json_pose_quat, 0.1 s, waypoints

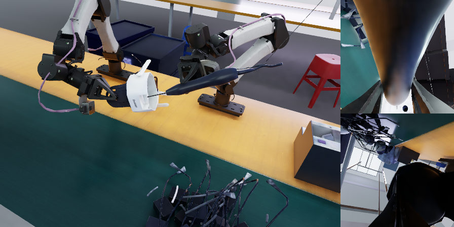R 385 9 183, -13 95 -28, -90 -23 -38, 3. L 265 200 224, 96 9 -28, 29 -30 91, 35. Camera 881 421 580, -75 -32 -58, -44 90 7
{"right": {"position": [0.385, 0.009, 0.183], "rotation": [0.477, -0.695, 0.395, 0.364], "gripper": 0.003}, "left": {"position": [0.265, 0.200, 0.224], "rotation": [0.325, 0.629, 0.494, 0.505], "gripper": 0.035}}

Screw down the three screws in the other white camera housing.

{"right": {"rotation": [0.474, -0.698, 0.395, 0.365], "gripper": 0.000}, "left": {"position": [0.265, 0.213, 0.224], "rotation": [0.303, 0.615, 0.499, 0.530], "gripper": 0.000}}
